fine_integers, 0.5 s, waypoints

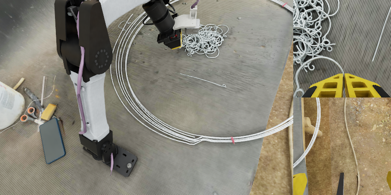R 276 -336 306, 46 0 -89, -1 -100 0, 94. L 442 227 88, 9 -35 -93, -94 -34 3, 1. Camera 53 14 568, 29 40 -87, 47 -85 -24
27575,-33582,30619,30526,-205,7389,9440,44249,22677,8771,23618,-16418,4114,143

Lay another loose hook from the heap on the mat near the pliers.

27575,-33567,30626,30532,-200,7394,9440,45284,37178,8510,28515,-8501,5151,0
